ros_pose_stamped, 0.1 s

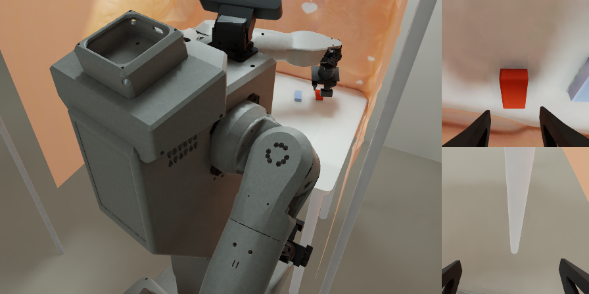R 239 -166 -192, 78 14 -61, 18 -98 0, 89. L 769 86 52, 28 20 -94, -59 81 0, 45. Base. Head 22 52. Camera -486 -474 912, 56 49 -67, 65 -76 0
right_pose: {position: {x: 0.2389, y: -0.1656, z: -0.1919}, orientation: {x: -0.894, y: -0.081, z: -0.438, w: 0.040}}
right_gripper: {position: 0.0893}
left_pose: {position: {x: 0.7688, y: 0.0864, z: 0.0520}, orientation: {x: -0.306, y: 0.936, z: 0.053, w: 0.164}}
left_gripper: {position: 0.0449}
base: {forward: 0.0000, left: 0.0000, turn_left: 0.000}
head: {pan: 0.384, tilt: 0.905}

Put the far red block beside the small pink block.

right_pose: {position: {x: 0.2388, y: -0.1656, z: -0.1918}, orientation: {x: -0.894, y: -0.081, z: -0.438, w: 0.040}}
left_pose: {position: {x: 0.7692, y: 0.0862, z: 0.0516}, orientation: {x: -0.306, y: 0.936, z: 0.053, w: 0.164}}
left_gripper: {position: 0.0461}
base: {forward: 0.0000, left: 0.0000, turn_left: 0.001}
